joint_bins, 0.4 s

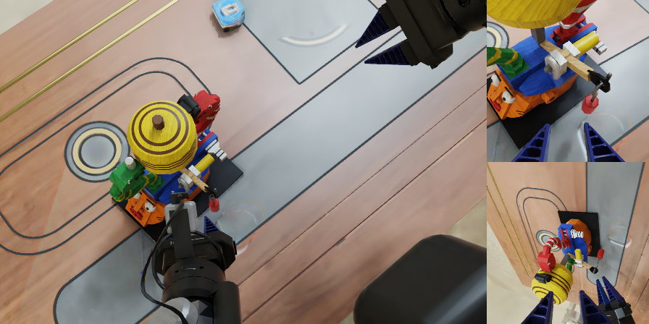R joints -88 -94 34 -93 -119 91 36, 397 -247 364, 40 37 -84, -91 7 -40, 24. L joints -64 73 -49 -140 48 63 27, 407 67 146, 64 -44 -64, -52 -85 7, 32. Camera 142 183 1201, 26 -21 -94, -63 -78 0

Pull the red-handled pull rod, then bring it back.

128 128 128 128 128 128 128 56 126 116 116 133 115 130 141 78
